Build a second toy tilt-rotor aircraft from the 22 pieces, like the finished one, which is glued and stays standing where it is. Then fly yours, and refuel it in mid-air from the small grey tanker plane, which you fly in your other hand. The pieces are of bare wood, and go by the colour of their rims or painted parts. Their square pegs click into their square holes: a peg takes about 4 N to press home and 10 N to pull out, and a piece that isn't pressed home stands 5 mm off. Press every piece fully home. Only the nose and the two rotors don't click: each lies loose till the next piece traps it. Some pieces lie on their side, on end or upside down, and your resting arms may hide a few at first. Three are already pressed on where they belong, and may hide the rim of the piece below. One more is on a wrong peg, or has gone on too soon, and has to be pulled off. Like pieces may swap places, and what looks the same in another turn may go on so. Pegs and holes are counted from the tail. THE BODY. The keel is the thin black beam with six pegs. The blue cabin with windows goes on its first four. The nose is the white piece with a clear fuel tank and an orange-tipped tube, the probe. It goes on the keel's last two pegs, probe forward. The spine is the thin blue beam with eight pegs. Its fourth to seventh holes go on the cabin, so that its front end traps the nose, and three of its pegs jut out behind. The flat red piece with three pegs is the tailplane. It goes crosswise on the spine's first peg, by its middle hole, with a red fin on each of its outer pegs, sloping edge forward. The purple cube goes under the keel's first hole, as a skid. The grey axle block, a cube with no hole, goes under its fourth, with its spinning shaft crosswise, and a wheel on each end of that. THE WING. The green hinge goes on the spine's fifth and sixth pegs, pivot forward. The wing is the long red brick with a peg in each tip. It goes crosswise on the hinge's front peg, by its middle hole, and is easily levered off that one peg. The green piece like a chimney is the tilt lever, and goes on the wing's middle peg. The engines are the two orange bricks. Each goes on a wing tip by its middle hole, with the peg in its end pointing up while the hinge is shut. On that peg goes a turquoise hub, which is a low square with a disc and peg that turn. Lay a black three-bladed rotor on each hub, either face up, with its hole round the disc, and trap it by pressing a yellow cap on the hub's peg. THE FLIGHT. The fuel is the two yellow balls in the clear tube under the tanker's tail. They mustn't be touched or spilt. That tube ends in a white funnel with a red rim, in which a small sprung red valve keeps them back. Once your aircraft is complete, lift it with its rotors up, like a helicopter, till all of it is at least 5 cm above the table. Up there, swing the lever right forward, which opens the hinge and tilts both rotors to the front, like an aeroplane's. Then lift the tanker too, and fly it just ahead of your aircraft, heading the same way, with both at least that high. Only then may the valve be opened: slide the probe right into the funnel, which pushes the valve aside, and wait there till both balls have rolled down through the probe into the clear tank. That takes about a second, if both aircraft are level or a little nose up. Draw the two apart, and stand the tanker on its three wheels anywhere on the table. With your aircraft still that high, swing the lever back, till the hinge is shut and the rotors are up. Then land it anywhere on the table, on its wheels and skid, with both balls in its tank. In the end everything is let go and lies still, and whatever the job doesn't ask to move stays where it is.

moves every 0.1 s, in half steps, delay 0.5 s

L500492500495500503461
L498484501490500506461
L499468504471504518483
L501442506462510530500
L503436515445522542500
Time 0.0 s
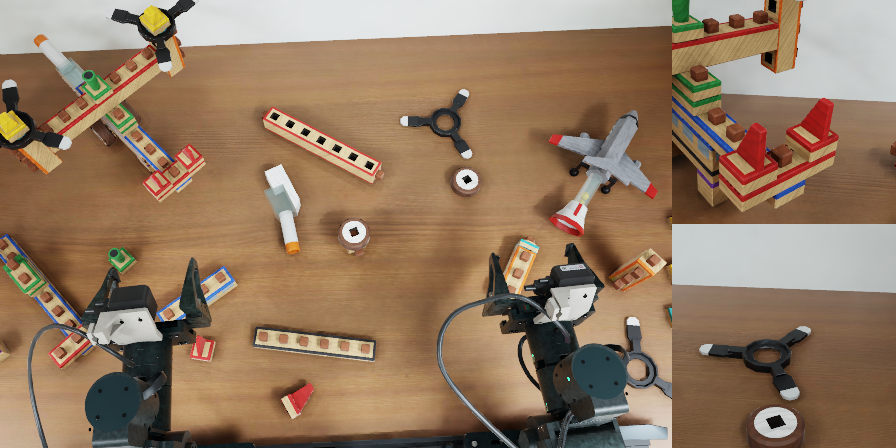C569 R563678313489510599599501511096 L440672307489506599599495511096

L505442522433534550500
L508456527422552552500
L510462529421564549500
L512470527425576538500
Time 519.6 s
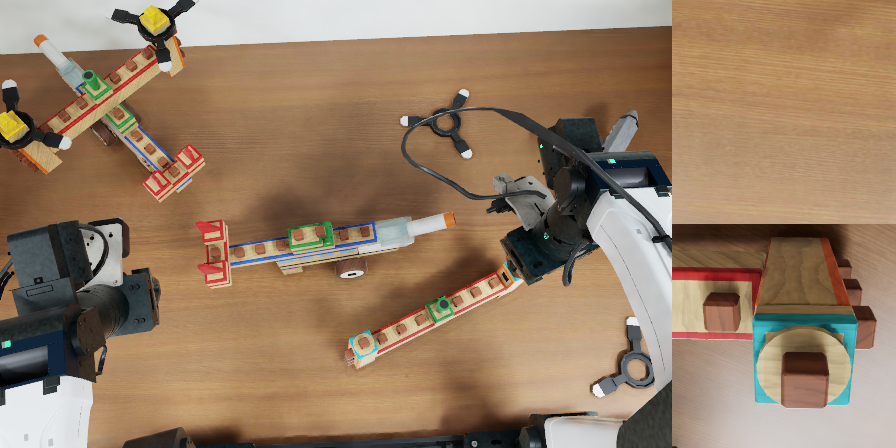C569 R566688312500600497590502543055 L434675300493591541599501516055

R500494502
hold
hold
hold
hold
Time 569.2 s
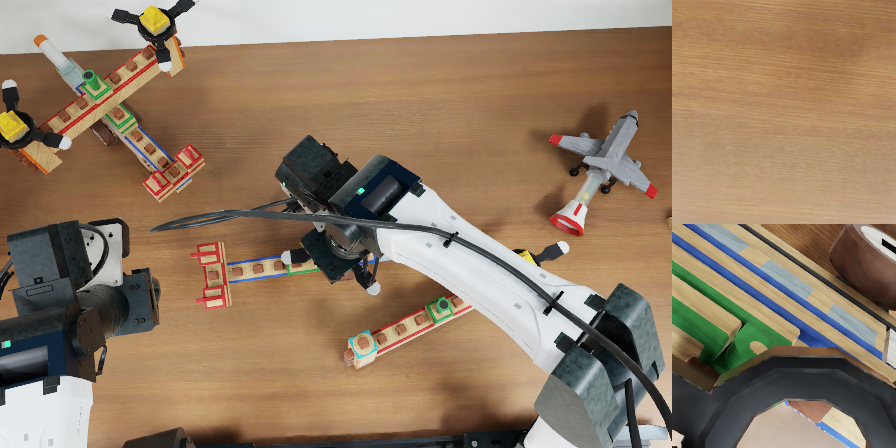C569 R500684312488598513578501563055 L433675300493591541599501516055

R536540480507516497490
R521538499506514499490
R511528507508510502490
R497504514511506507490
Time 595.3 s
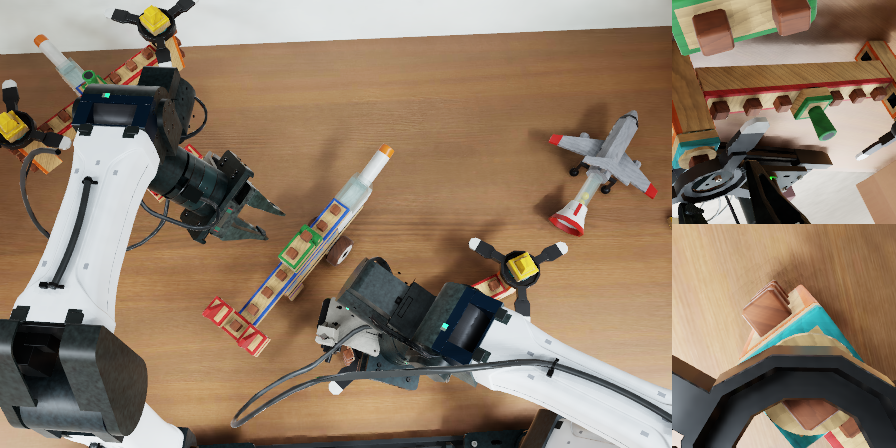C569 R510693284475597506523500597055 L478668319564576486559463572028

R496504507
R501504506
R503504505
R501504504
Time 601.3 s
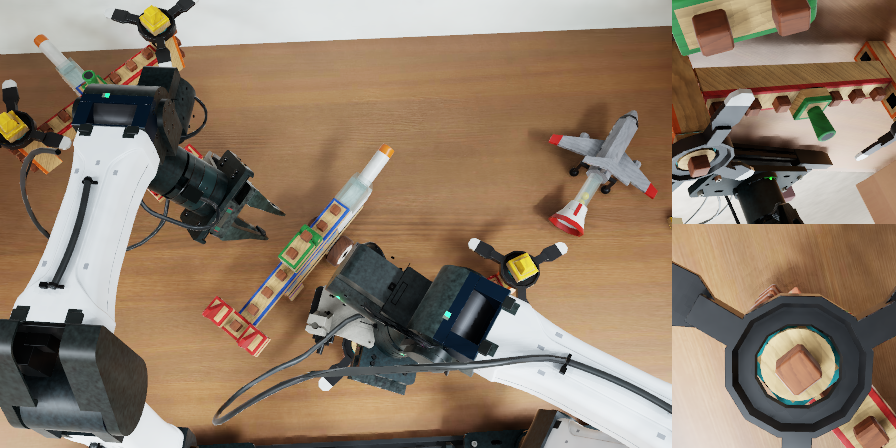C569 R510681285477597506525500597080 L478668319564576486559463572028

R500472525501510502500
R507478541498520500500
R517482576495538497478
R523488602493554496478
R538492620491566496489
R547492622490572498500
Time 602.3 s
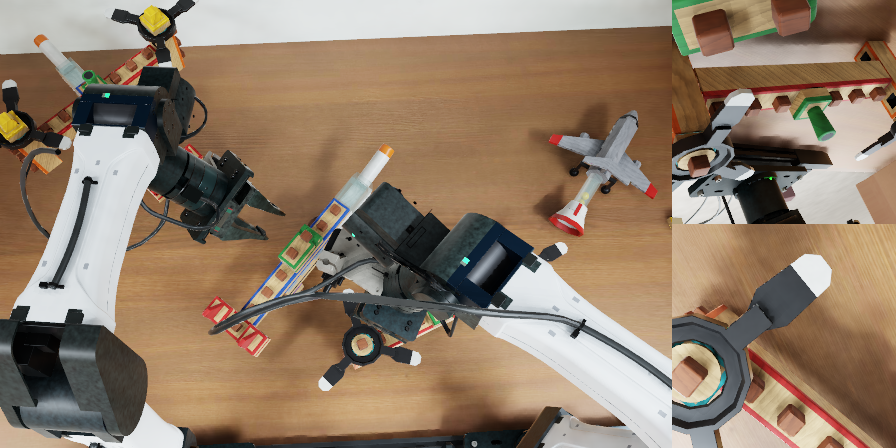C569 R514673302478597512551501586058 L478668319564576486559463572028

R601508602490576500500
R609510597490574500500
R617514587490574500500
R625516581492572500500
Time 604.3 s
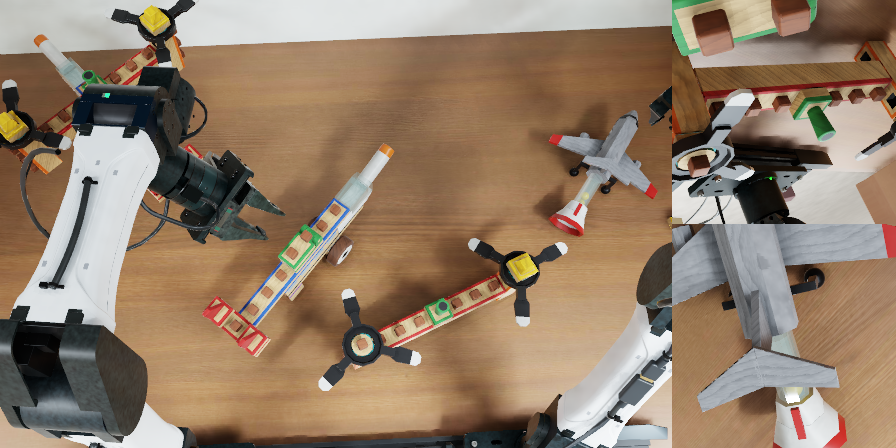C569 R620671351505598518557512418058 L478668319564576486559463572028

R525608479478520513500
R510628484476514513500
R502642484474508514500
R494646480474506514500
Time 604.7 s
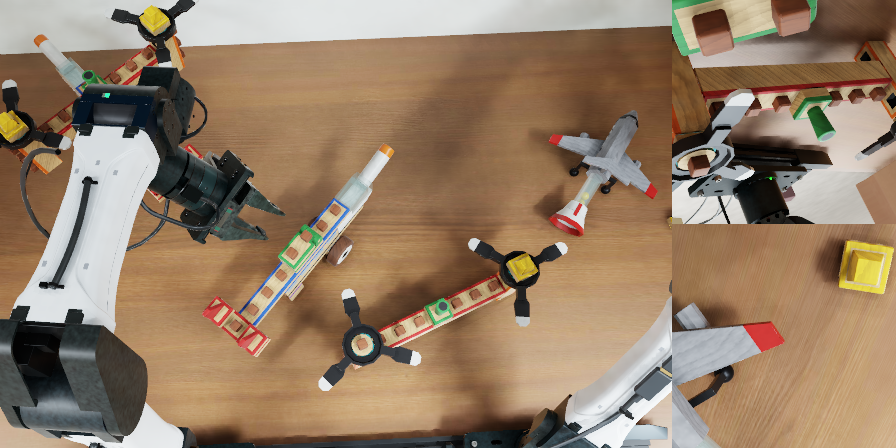C569 R640676342507599514529511405058 L478668319564576486559463572028

R498620483479504511500
R497592485484502507500
R502564490489502504500
R502550490491502502500
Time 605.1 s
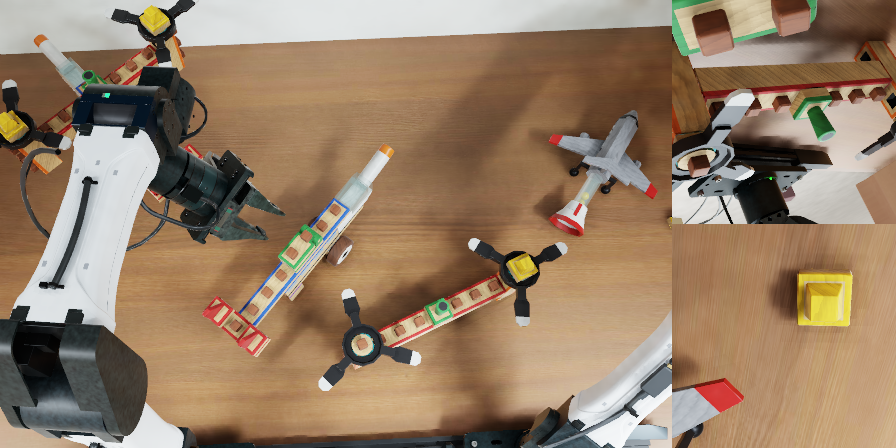C569 R644690341503600507520507402058 L478668319564576486559463572028

R500544490491502502500
R497544485489502504500
R495542485489502504500
R495540485489502504500
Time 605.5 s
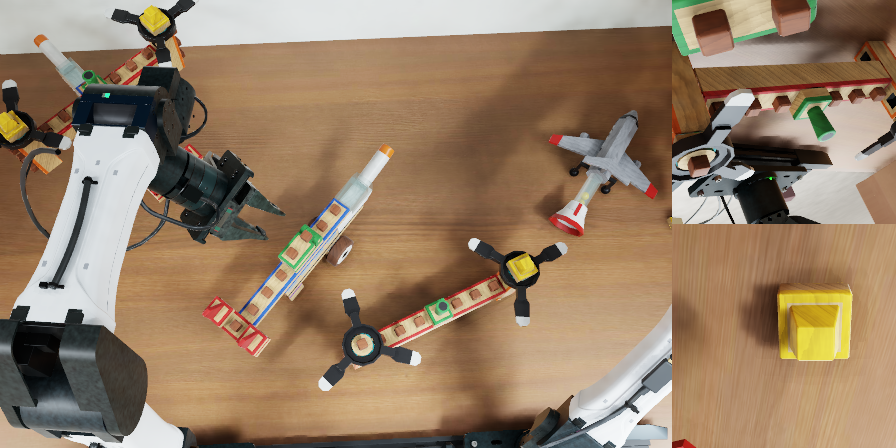C569 R644700341500600504519504402058 L478668319564576486559463572028

R495540485489502504500
R497532487489500504500
R498524491491500502500
R499514494
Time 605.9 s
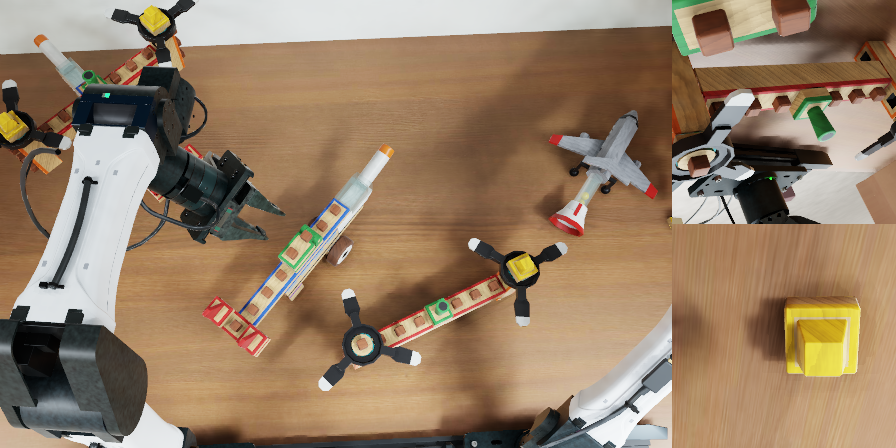C569 R645701342501600505519505402058 L478668319564576486559463572028

hold
hold
hold
hold
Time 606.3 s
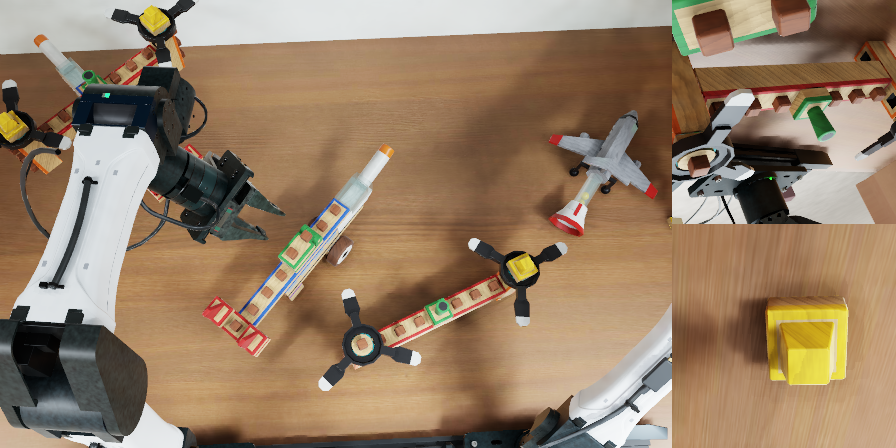C569 R644706340500600501518501402058 L478668319564576486559463572028

R493510496500498502500
R490522491497496503500
R486540490497494503500
R487550495498490501500
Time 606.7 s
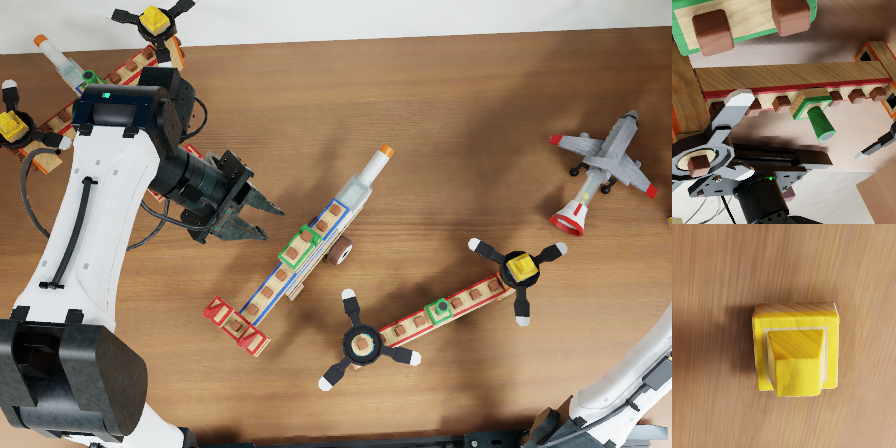C569 R644706340500600500518500402058 L478668319564576486559463572028

R492548500500490500500
R498542508502488499500
R502536511504490499500
R500536508502492499500
R498534508500494500500
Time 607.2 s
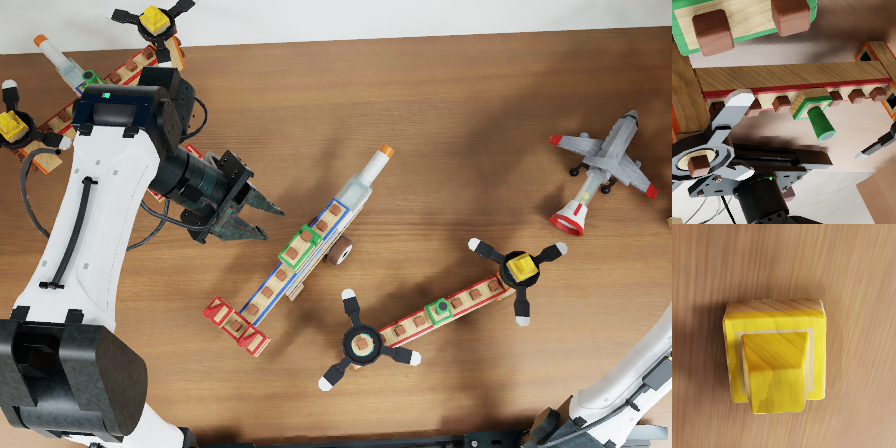C569 R642714337497600496519497402058 L478668319564576486559463572028

R497530505
R502520511502494499500
R505510514505494497500
R503506513505494497500
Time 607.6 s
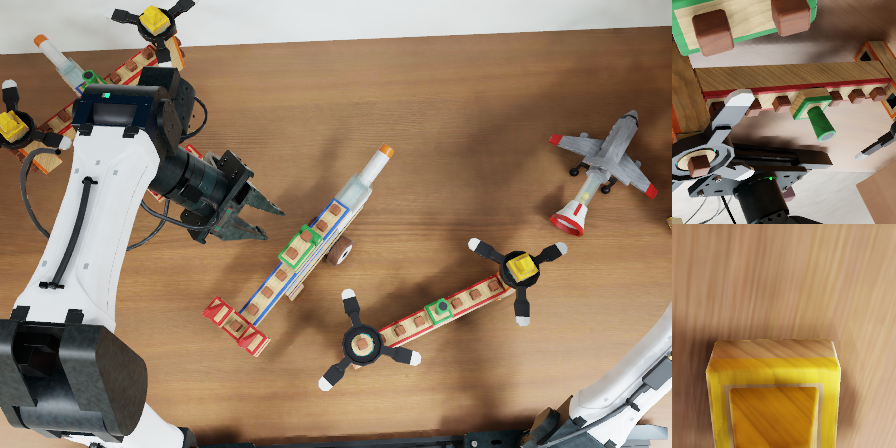C569 R643719338498600498521498402058 L478668319564576486559463572028

R500504508
R497504505
R496502507
R498500508
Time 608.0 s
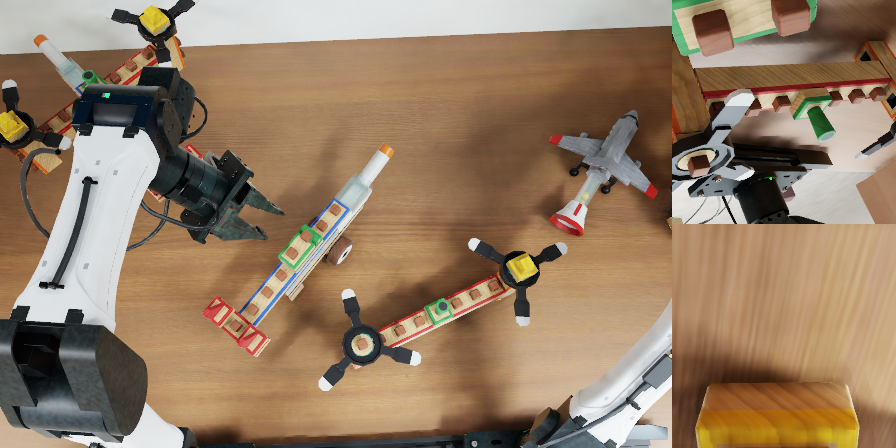C569 R643723339499600498521499402058 L478668319564576486559463572028

R498500508
R499500506
R499500504
hold
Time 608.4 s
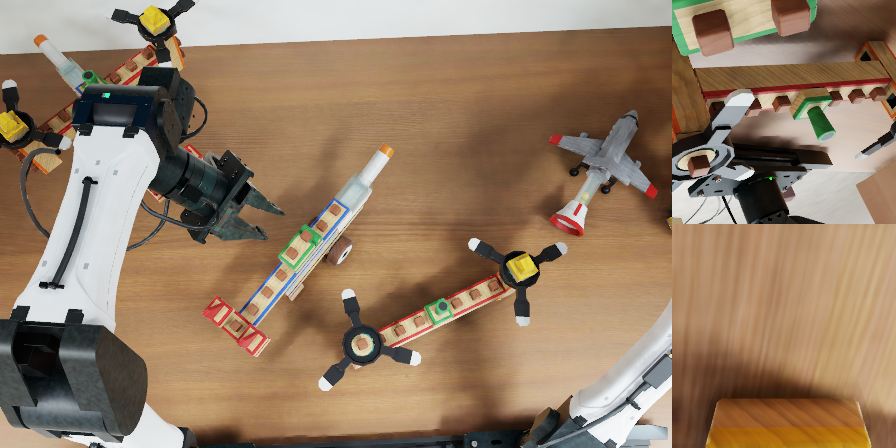C569 R644724339499600499522499402058 L478668319564576486559463572028

hold
R498500501500500500460
R498500501500500500460
R498500501500500500464
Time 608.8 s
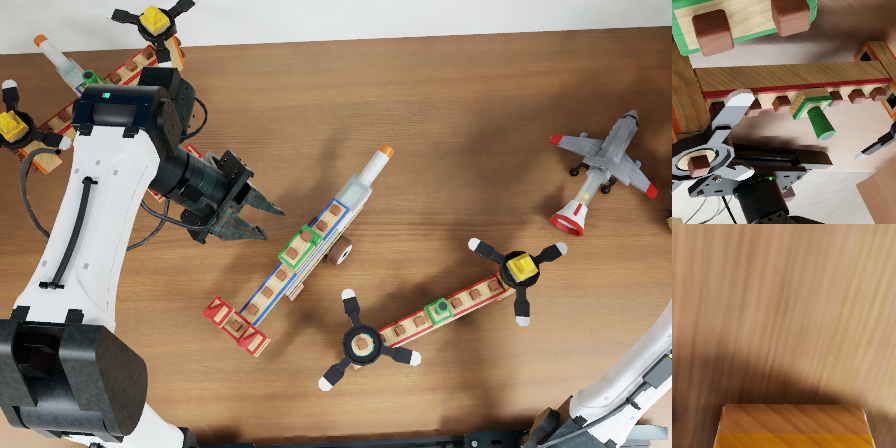C569 R644724339500600500523500403058 L478668319564576486559463572028

R498500501500500500470
R500500502500500500470
R500500502500500500470
hold
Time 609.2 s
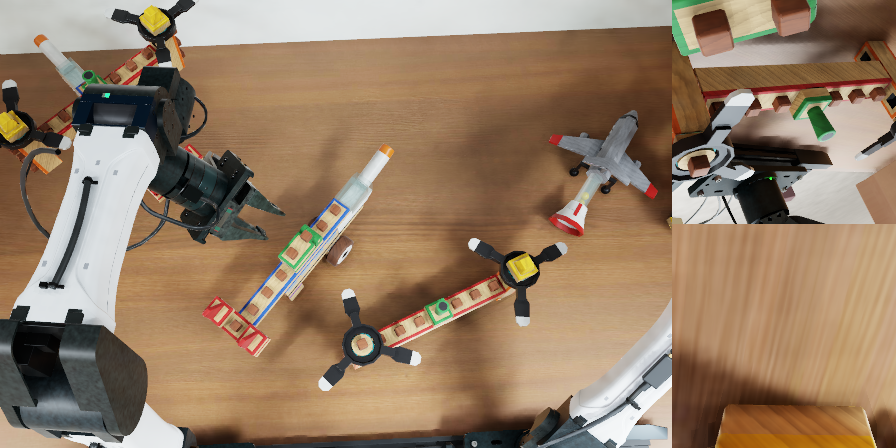C569 R644724339500600500523500403030 L478668319564576486559463572028

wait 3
R505484505502500499490
R510468511505500495490
R516426518510500492490
R525384526513500489490
R531334534520500484490
R533300536525500479490
R518288527528500478490
R506288520528498478490
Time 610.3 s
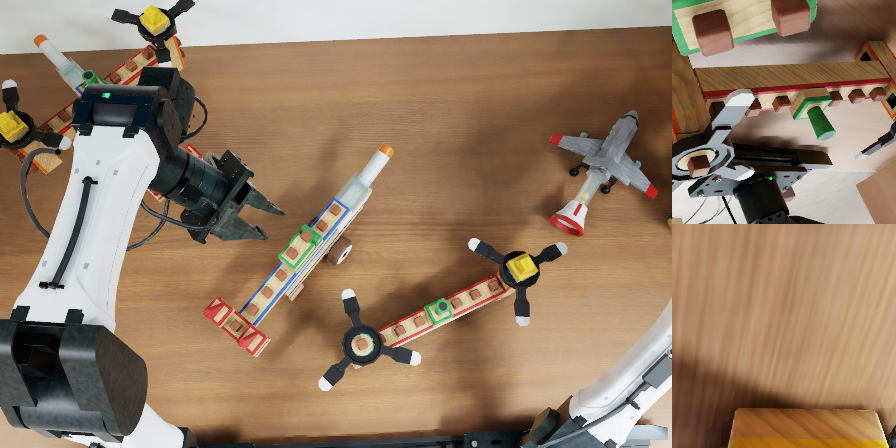C569 R644723339499600499524499403030 L478668319564576486559463572029

R474322514523494483490
R451358515517488488490
R408398524510478494490
R379422533505470497490
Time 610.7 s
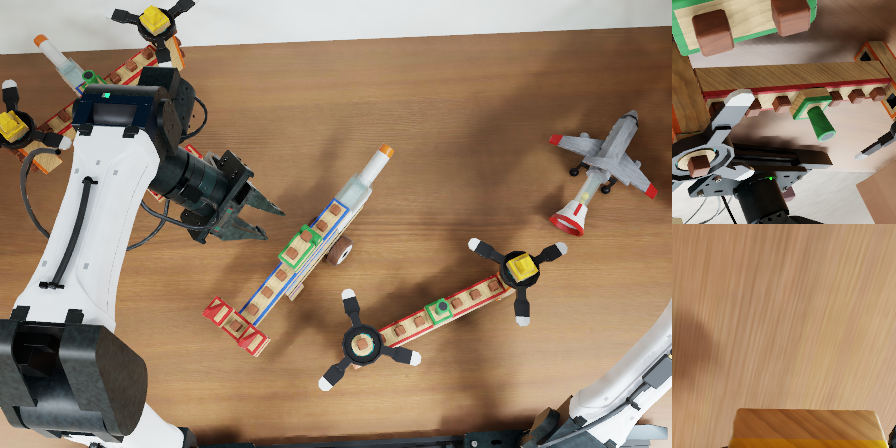C569 R646701342503600503524502403030 L478668319564576486559463572029

R355436540505464497490
R346446536505460497490
R345456523502460499490
R350460516505462497490
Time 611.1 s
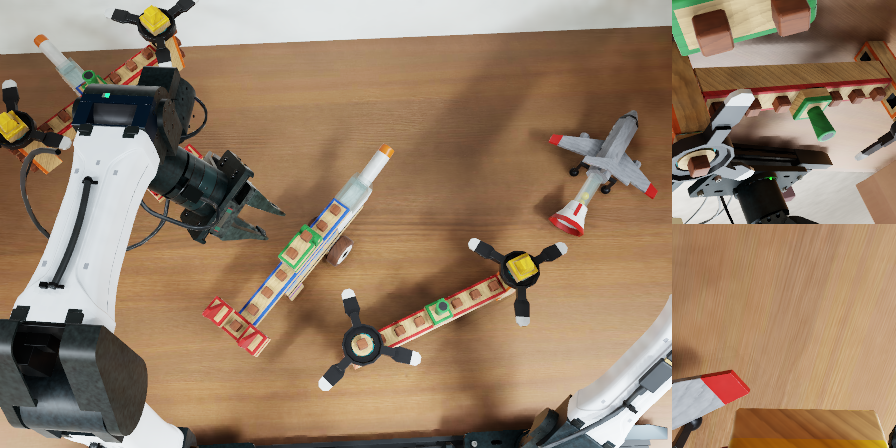C569 R640683344506600508528506404030 L478668319564576486559463572029

R351462506505460497490
R349462495505460497490
R352460484505460497490
R354462476507460497490
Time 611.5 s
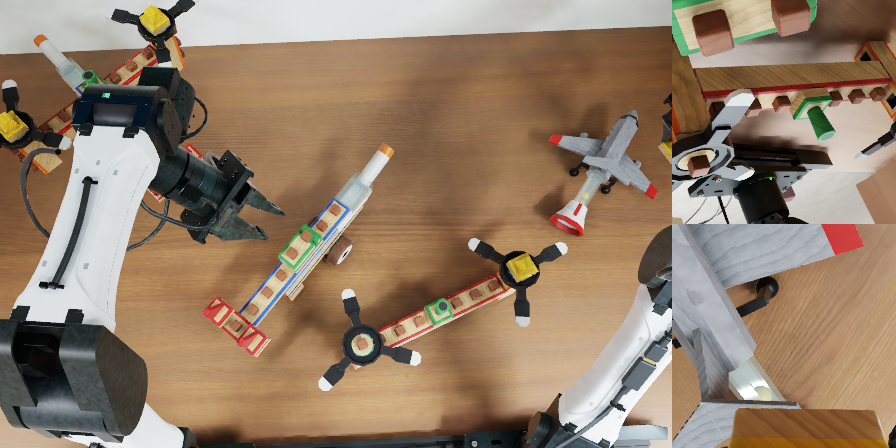C569 R612677352503600507551504414030 L478668319564576486559463572029

R358466465506460499490
R361468455504458499490
R364470441504458499490
R366472433504456499490
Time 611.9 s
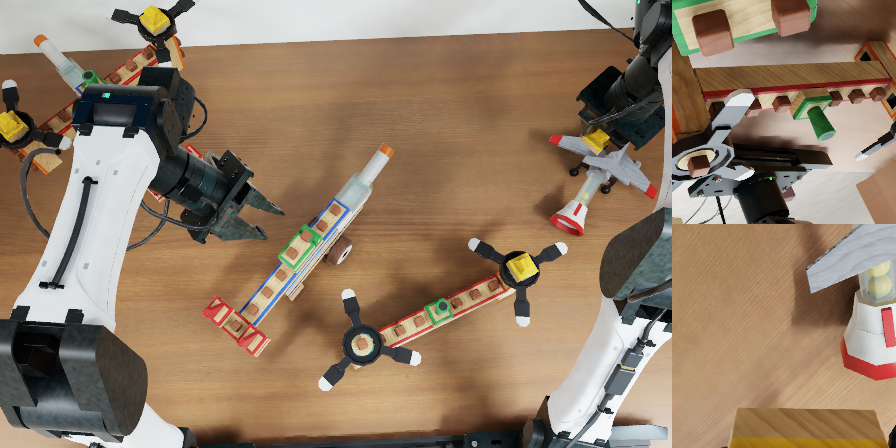C569 R584676354500600505571503430030 L478668319564576486559463572029

R375474421506456499490
R380476414506456499490
R391478403506454499490
R397480398506454499490
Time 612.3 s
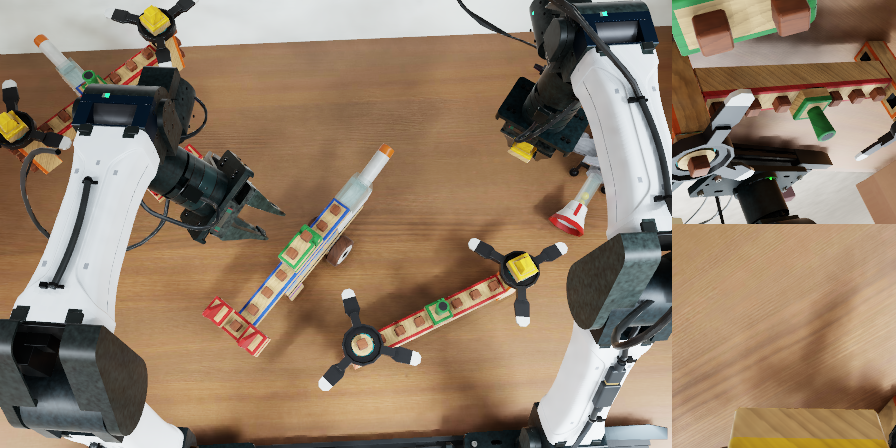C569 R561675349499600504585503448030 L478668319564576486559463572029

R410482386504454499490
R417484382504452499490
R431488375504452501490
R440492371504450501490
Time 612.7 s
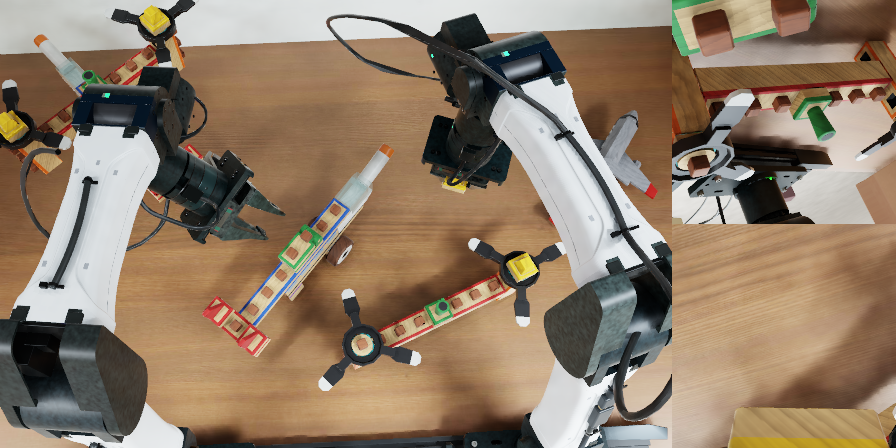C569 R534675333499600502597502477030 L478668319564576486559463572029

R456494373504452501490
R467496379504454501490
R483502399504462501490
R494506419504470501490
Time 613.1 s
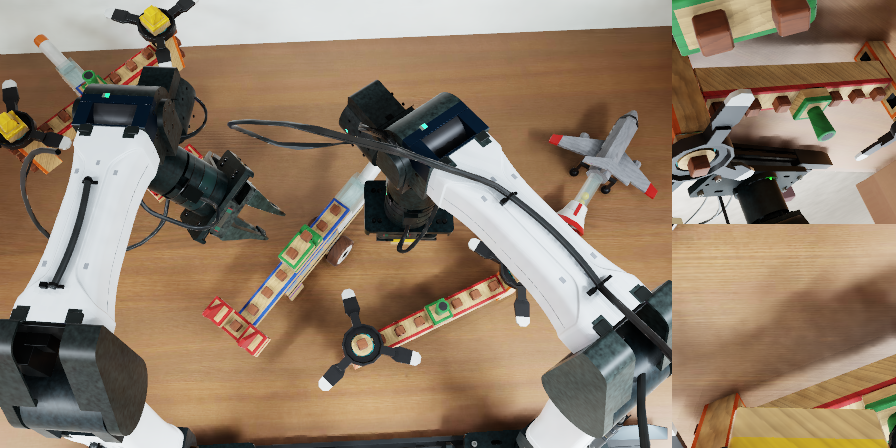C569 R519675315500600500600500503030 L478668319564576486559463572029

R508524448502482499490
R518538469502490499490
R514538491
R508528500505498503490
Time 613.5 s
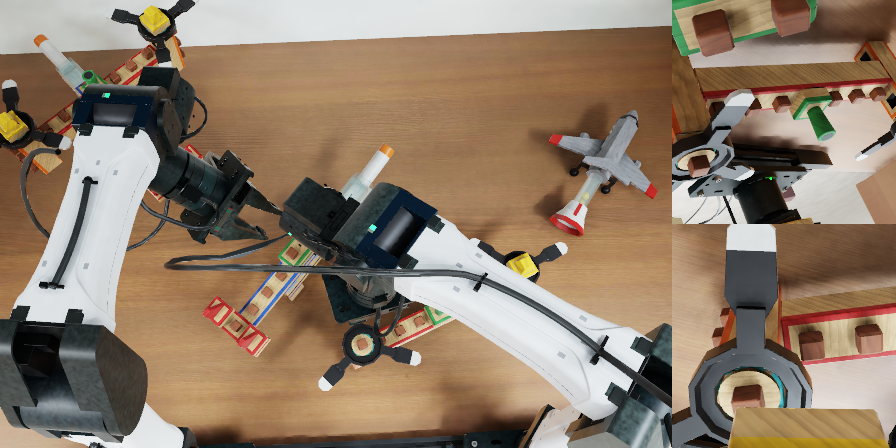C569 R509677293501600499595499532030 L478668319564576486559463572029

R496508507506500508490
R494496507508500510490
R496488507506500508490
R503486503505500505490
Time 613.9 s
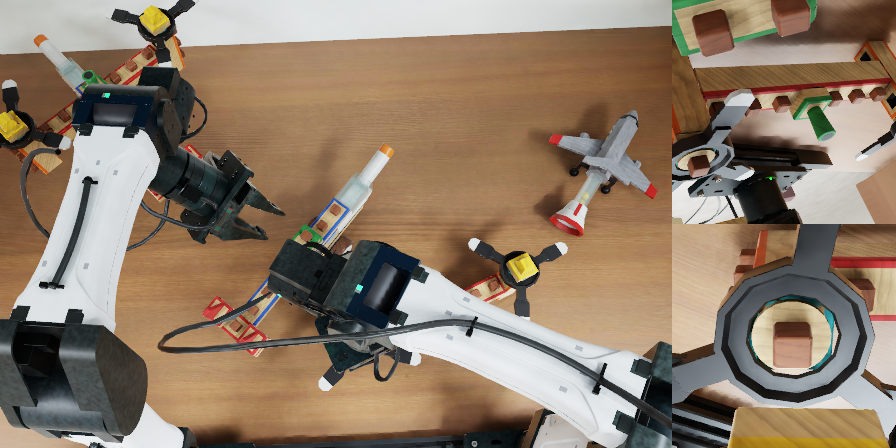C569 R509683284504600498591498542030 L478668319564576486559463572029

R506486501505500503490
R506486501505500503490
R506486501505500505490
R505486503505500505490
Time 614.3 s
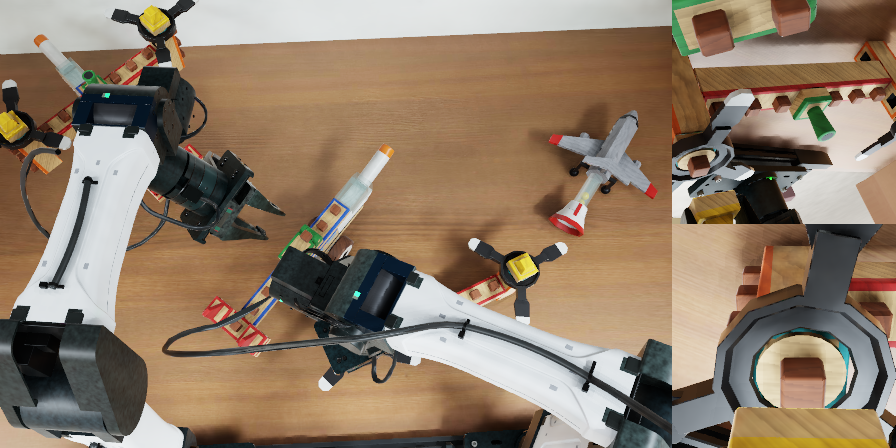C569 R507687285501600499591499542030 L478668319564576486559463572029

R503488503
R501494502
hold
hold
hold
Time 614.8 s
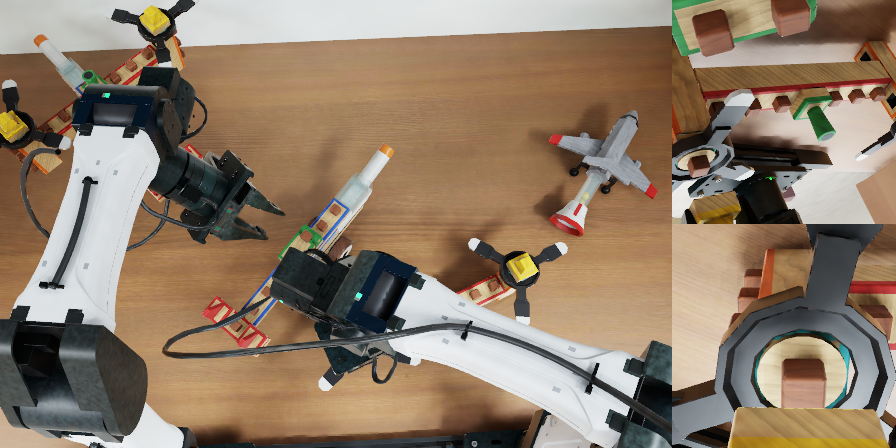C569 R508686285500600501591500542030 L478668319564576486559463572029

R504510499497500497490
R509520498495502495490
R507532497495500495490
R505540497495500495490
